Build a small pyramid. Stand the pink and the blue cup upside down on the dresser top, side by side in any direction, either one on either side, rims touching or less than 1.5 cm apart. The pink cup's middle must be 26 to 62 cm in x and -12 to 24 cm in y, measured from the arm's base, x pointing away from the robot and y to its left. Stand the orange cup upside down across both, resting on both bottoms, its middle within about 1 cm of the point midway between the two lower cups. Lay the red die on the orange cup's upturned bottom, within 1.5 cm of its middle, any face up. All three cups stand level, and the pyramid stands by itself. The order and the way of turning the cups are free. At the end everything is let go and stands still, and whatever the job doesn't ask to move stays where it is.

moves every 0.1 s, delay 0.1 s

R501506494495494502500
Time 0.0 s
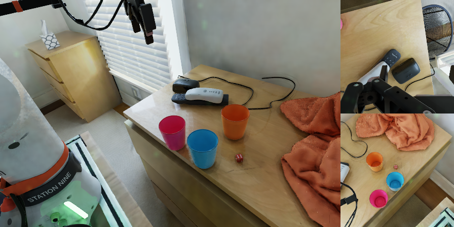C539 R473542394494598516455483587089e402442296

R503513487489488503500
R505518481484483505500
R507519479481480506500
R510519480481479506500
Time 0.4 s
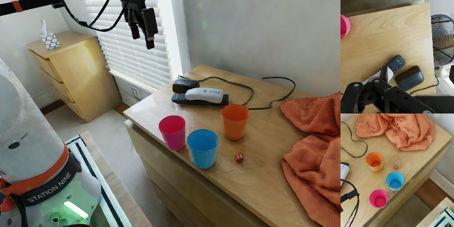C539 R473547389491599504444491583089e406441299

R512518479480479507500
R513518479480479507500
R513517479480479507500
R512517479480479507500
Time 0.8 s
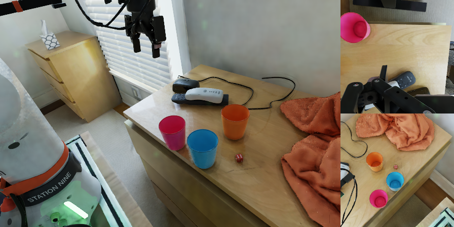C539 R474554383487598483429502570089e414439307

R512517479480479507500
R511516480480479506500
R510516481480479506500
R510515481480479506500
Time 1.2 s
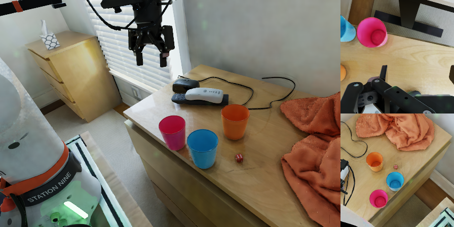C539 R477560376487592463416510553089e422439316

R510515481479478507500
R510515481479478507500
R510516482479479507500
R510516482480479506500
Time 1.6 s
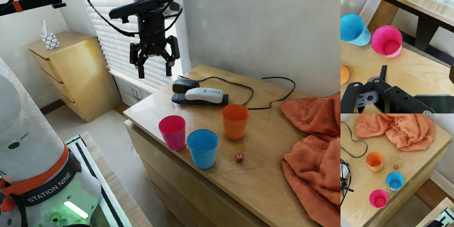C539 R478565370492584446407513535089e429440323

R510515482480479506500
R510515482480479506500
R510514483479479506500
R510515483479479506500
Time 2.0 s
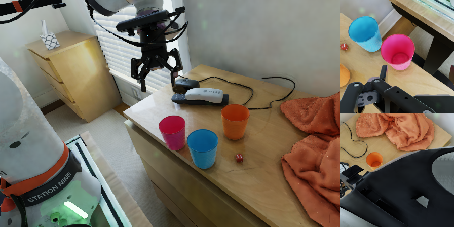C539 R480573363501570429401513510089e436444333

R511515484479479506500
R511514486481480506500
R510512488483482505500
R509509491485485504500
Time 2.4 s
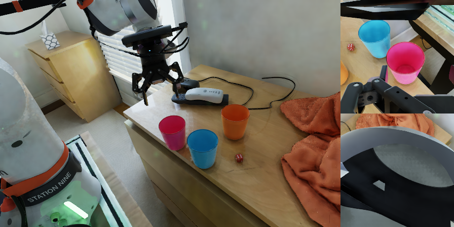C539 R482579357513557419401507489089e442448340

R508503495489489503500
R507501498491492502500
R508499499493493501500
R508499498493493501500
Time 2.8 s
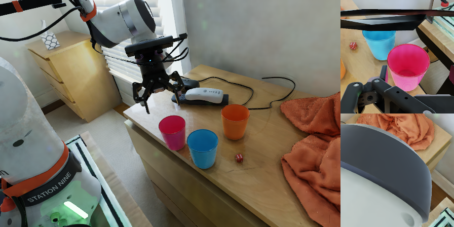C539 R483582355519550416402504480089e445451345

R507500498493493501500
R506501497493493501500
R506501497494494501500
R505499499495495501500
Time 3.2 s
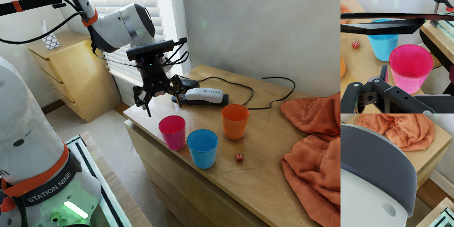C539 R483584354523547415403501475089e446452347

R505497500496497500500
R505494501497497500500
R505493502497498500500
R505493502498498500500
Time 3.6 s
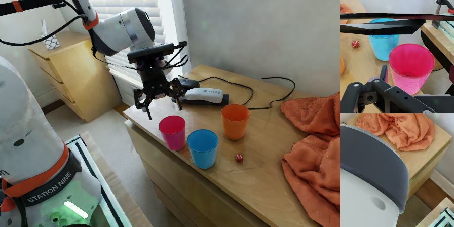C539 R483585353523546414403500474089e447453348

R505493502498498500500
R504494502
R503495502
R501497501
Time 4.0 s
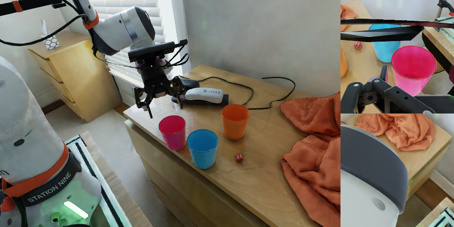C539 R485583354525544414404500473089e446453348

hold
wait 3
R501514494
R503528489
R503534488
